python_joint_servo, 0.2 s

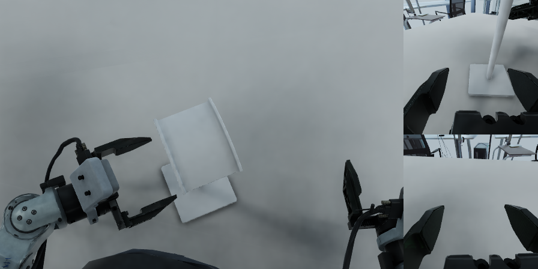R joints -10 1 -28 -28 -7 34 51, 305 -193 91, 91 31 -27, 31 -95 -5, 82. L joints 13 34 2 -26 -22 3 -41, 222 98 74, 63 -75 -21, -77 -64 -3, 82. Camera 116 4 691, 27 8 -96, 27 -96 0
right.servo_j([-0.175, 0.014, -0.494, -0.488, -0.116, 0.596, 0.883])
right.gripper.move(0.082)
left.servo_j([0.228, 0.598, 0.034, -0.447, -0.384, 0.059, -0.720])
left.gripper.move(0.082)

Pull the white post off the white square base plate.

left.servo_j([0.234, 0.606, -0.094, -0.427, -0.368, -0.029, -0.664])
